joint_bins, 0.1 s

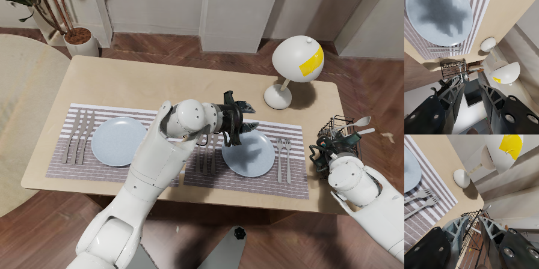R joints -16 -9 -9 -98 38 27 -10, 542 -456 164, 83 -21 -52, 35 -54 76, 27. L joints 48 -97 -64 -75 -155 -25 59, 543 -194 244, 36 -82 -44, 91 21 37, 28. Camera 148 9 849, 48 -7 -88, 1 -100 9

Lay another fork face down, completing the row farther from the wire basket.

128 124 132 131 146 133 119 84 128 128 128 128 128 128 128 84
